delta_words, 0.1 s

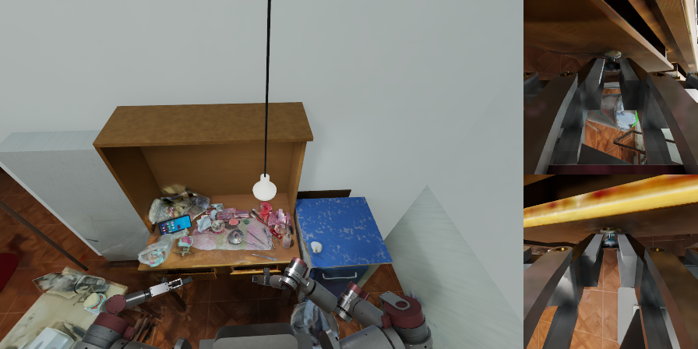R -17 1263 452, -37 86 36, 93 37 5, 14. L -364 1259 440, 68 55 49, 61 -79 3, 14. Camera 1200, 0 73 68, 100 -1 0

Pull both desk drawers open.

R right 1 near 15 tipaway 0 close 7 L right 1 near 16 tipaway 0 close 7
